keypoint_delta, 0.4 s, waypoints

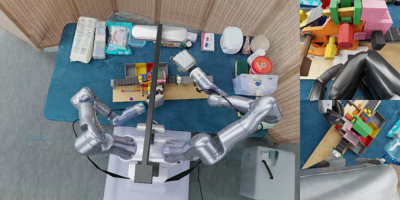R 139 1014 489, -28 96 9, -61 -24 75, 19, tips -10 101 115, -23 126 133, -28 81 85, -45 82 78, -63 85 73. L 32 1220 409, -3 71 70, 100 -1 6, 25, tips -5 92 119, 14 120 146, 16 84 79, 34 89 74, 51 87 66. Camera 1304, 0 96 29, 100 0 0

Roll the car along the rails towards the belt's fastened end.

R500500500504501495496498504t500500500i500500500 L499510509506498501496498501t500500500i500500500m500500500l500500500
